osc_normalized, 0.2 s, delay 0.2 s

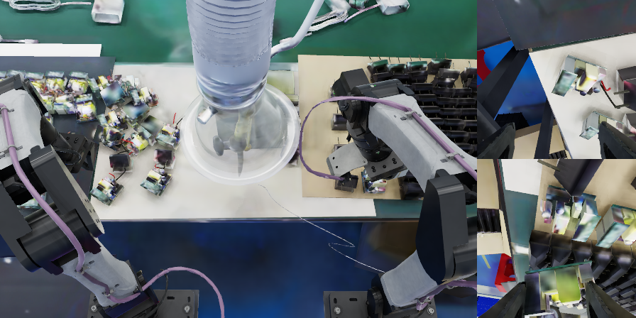R 267 -244 108, 0 -45 -89, 97 21 -10, 43. L 228 352 108, -14 -18 -97, 97 -22 -10, 60. Camera -86 44 909, 41 0 -91, 1 -100 0

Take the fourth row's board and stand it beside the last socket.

[0.300, 0.010, -0.016, -0.053, -0.010, -0.003, 0.29, 0.189, 0.164, -0.085, -0.041, 0.003, 0.060, -0.31]
